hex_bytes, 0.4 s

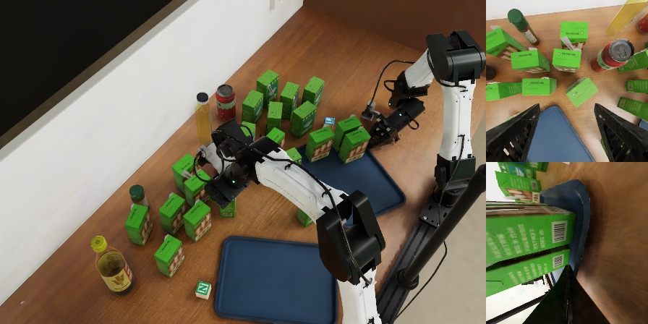R 371 1080 821, -75 48 -47, 40 88 26, 0. L -46 934 587, -33 90 27, 64 1 77, 82. Camera 1101, 0 82 58, 100 0 0

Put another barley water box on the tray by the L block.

800800800800800800FFF8564F09828707CE793301
